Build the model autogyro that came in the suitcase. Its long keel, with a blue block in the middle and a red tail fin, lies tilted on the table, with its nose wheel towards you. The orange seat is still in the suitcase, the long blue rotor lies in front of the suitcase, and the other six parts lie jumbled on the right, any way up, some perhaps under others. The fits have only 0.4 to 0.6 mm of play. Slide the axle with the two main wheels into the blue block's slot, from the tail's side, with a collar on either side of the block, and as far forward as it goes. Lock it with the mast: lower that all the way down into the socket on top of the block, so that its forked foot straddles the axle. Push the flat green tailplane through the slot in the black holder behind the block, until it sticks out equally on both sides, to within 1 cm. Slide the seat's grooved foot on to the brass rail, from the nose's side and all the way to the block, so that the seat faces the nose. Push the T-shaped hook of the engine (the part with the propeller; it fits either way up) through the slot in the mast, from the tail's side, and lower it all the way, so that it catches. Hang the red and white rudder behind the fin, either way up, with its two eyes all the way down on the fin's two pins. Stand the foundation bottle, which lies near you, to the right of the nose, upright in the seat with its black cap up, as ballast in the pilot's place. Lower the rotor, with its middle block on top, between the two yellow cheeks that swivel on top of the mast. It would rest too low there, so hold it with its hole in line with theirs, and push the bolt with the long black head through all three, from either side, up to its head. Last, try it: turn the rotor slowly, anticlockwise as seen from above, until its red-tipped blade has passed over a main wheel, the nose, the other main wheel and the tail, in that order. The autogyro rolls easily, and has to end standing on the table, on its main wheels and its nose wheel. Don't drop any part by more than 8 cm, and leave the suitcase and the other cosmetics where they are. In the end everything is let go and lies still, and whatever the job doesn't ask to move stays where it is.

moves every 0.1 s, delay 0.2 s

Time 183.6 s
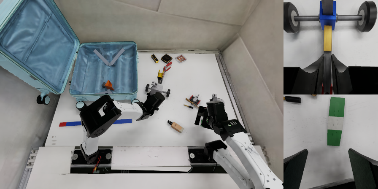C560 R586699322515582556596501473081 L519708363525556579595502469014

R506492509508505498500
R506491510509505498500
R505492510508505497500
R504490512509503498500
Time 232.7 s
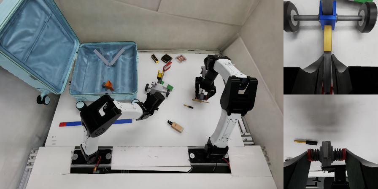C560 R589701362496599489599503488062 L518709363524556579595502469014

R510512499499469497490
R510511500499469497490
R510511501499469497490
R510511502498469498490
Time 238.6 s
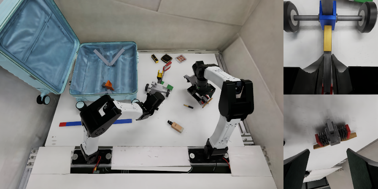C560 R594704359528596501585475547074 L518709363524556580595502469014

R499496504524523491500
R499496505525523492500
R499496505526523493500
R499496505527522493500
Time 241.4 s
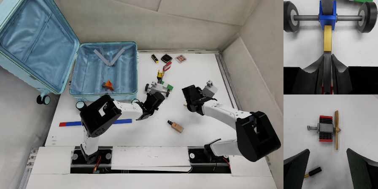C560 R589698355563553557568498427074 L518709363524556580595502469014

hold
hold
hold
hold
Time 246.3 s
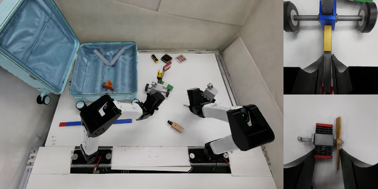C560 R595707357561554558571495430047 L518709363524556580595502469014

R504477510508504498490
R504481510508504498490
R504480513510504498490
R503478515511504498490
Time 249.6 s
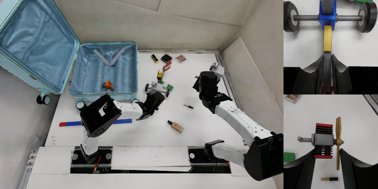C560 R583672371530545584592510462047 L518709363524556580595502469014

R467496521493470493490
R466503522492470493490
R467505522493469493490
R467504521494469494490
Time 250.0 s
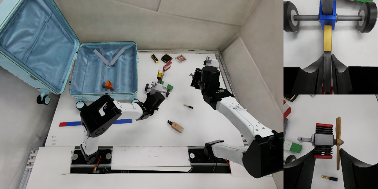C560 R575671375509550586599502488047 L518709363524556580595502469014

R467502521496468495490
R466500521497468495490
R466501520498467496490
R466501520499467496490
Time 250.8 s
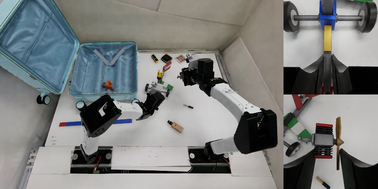C560 R561678383474561575592491539047 L518709363524556580595502469014

R465500516503466501490
R466499515504466503490
R466499514505465504490
R466499512506465505490
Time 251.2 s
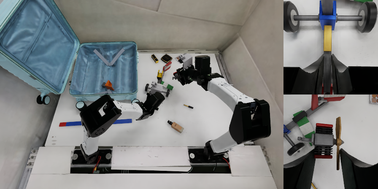C560 R555681387456562565577489562047 L518709363524556580595502469014

R466499511507465506490
R466498509508465507490
R466497508509466508490
R466498506509469509490
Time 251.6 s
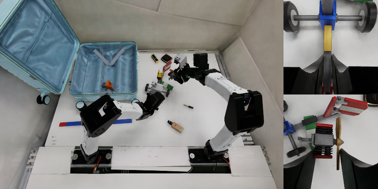C560 R548684390440560553558487581047 L518709363524556580595502469014

R466499504508472510490
R469498502506477509490
R472497503506482509490
R475494503505486508490
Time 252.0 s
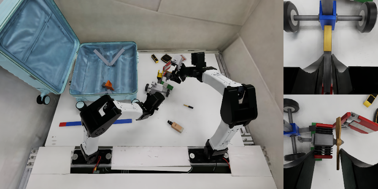C560 R543687392428556541540485591047 L518709363524556580595502469014

R477494503505489508490
R476495503504490507490
R475496503504490507490
R475498501503490507490
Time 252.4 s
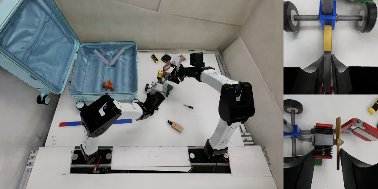C560 R541688392425554538536484592047 L518709363524556580595502469014

R476498501503490507490
R479496501503491506490
R482495500502492506490
R483494499502492506490
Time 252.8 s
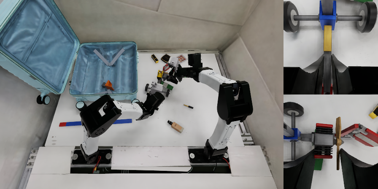C560 R539689393423552537534483593047 L518709363524556580595502469014

R484494499502492506490
R484494499501492506490
R484494499501492506490
R486494499501493505490
R489493499501495504490
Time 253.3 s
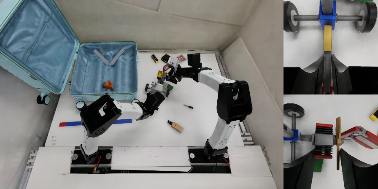C560 R537689393422551536532483593047 L518709363524556580595502469014

R493494499501497503490
R497496500
hold
hold
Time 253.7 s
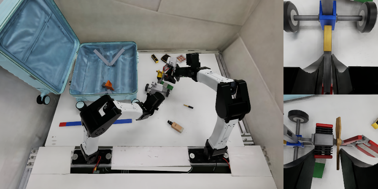C560 R534688393418548532527483595047 L518709363524556580595502469014

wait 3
R502501501
hold
hold
R501501500
R502502500
R502502500
R499501498500500500490
R496499497501500500490
R494498496502500501490
R493498494
R492498491
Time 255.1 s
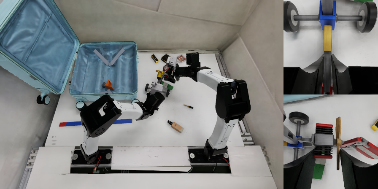C560 R533687393418547532527482595047 L518709363524556580595502469014

R494499489
R496498491
R499495494
R500493495
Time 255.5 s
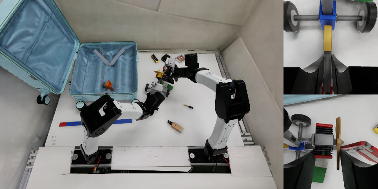C560 R531688392417546531526482595047 L518709363524556580595502469014

R501493495
R501494495
R500493496
R499493498
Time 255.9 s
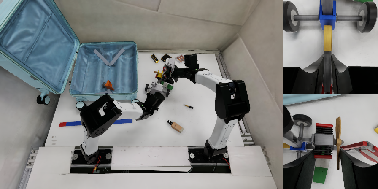C560 R531688391417546532527483595047 L518709363524556580595502469014

R499495500
hold
R501503500
R501503500
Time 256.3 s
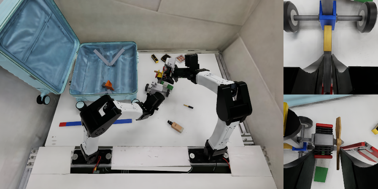C560 R531686391417545533527481594047 L518709363524556580595502469014

R501503500
R501502500
R501502500
R501502500
R500502500
R501502500
R500502500
R500502499500499500490
R500503498
R500503497
R500504496
R501502496
R502499497
R500498496
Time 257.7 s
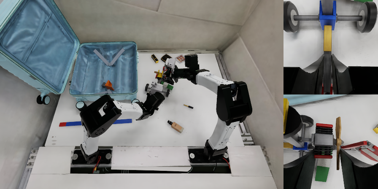C560 R531687390417546533527481594047 L518709363524556580595502469014

R498497495
R498498494
R497499493
R497499493
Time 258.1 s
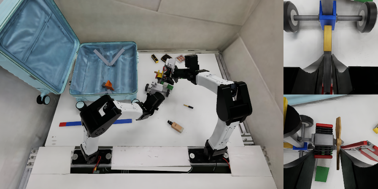C560 R531687390417546533527481594047 L518709363524556580595502469014

R498499493
R497499493
R497499494
R497499494
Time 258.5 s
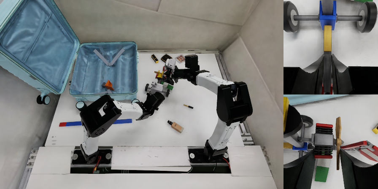C560 R531687390417545534527480594047 L518709363524556580595502469014

R497499493
R497499494
R497500494
R497500495
R499501497
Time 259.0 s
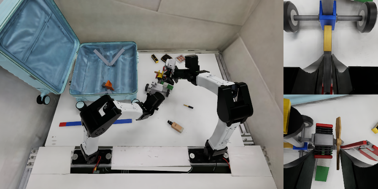C560 R531687389418545534527479594047 L518709363524556580595502469014

hold
hold
hold
hold
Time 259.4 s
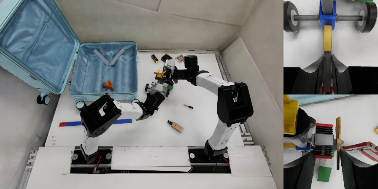C560 R530687388417546533527480594047 L518709363524556580595502469014

hold
hold
R501500502
R501499502
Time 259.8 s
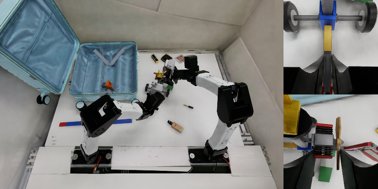C560 R530687388417546532526481595047 L518709363524556580595502469014

R500500499
R498500496
R497500493
R497500491
R497500491
R496500491
R496500490
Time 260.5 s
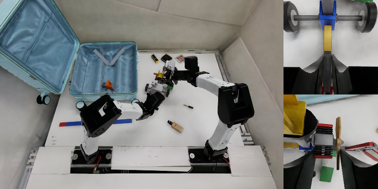C560 R530687386417545532526481595047 L518709363524556580595502469014

R496500492
R497499494
R497499495
R497499495
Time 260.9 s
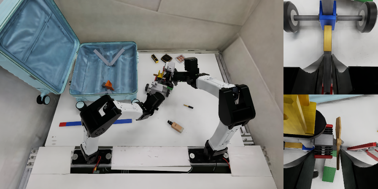C560 R530687385417545533526480594047 L518709363524556580595503469014

R497499495
R497499495
R497499495
R497499496
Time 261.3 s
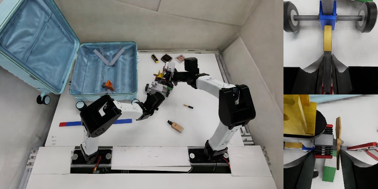C560 R530687385417545533527480594047 L518709363524556580595503469014

R497499496
R497500496
R497500496
R497500496
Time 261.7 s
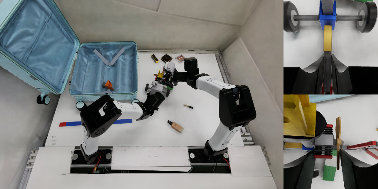C560 R530687385418546535528479594047 L518709363524556580595503469014

R497499496
R497500496
R497500496
R497500496
R497500496
R497500497
R497500497
R497500497
R497500497
R498503498
R499505499500498502490
R500506499500498502490
R500509499500497502490
R500512499499496503490
R500512499499496503490
R500512499499496502490
R500512499498497502490
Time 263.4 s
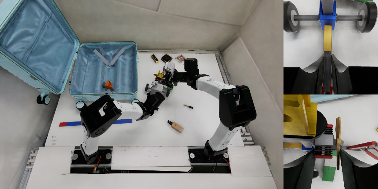C560 R530687385418545535528478594047 L518709363524556580595503469014

R500512499498497502490
R500512499498497502490
R500512499498497502490
R500512499498497502490
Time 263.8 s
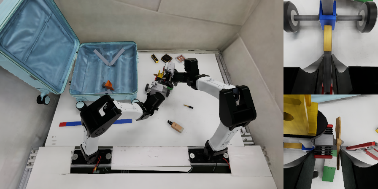C560 R530687385417544535528478593047 L518709363524556580595503469014

R500511498498498501490
R500510498
R501510498
R501510498498500498490
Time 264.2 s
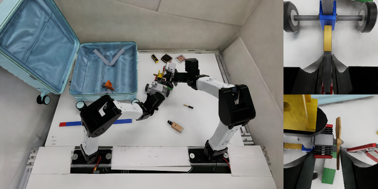C560 R530687385415541533526479594047 L518709363524556580595503469014

R501510498498500498490
R501509498497500498490
R501509497497501497490
R501509497497501497490
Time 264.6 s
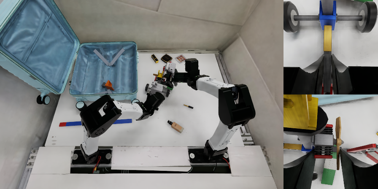C560 R529687385415541533526479594047 L518709363524556580595503469014

R501509497497501497490
R501509498497501497490
R501509498498501497490
R501508499498501497490
R501508498498501497490
R501508498498501497490
R501508498498501497490
R501508498498501497490
R501508498498501498490
R501508499498501498490
R501508498498501498490
R501508498498501498490
R500507496498500495490
R500507494498499492490
R501510493498501492490
R503514492499503492490
R505517492497505494490
R507520491495507495490
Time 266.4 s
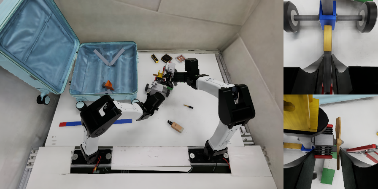C560 R529687385415542532525478594047 L518708363524555580595503469014

R507519492494506495490
R506520492490505495490
R506521492487503495490
R505521493485501493490
